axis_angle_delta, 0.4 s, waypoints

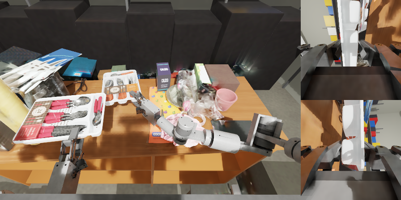R 649 96 149, 76 64 -9, 10 3 100, 37. L 362 261 244, 100 10 -1, -1 -1 -100, 37. Base. Head 0 47. Camera 104 -1 714, 68 0 -74, 0 -100 0

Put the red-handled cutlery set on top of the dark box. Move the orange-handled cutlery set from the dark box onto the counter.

right position: -5.5 5.6 -4.4; rotation: -0.07 0.45 0.89 13.1; gripper: 0.0
left position: 0.1 0.2 0.8; rotation: 0.38 0.22 0.90 0.4; gripper: 0.0
base: 0.0 0.0 0.0
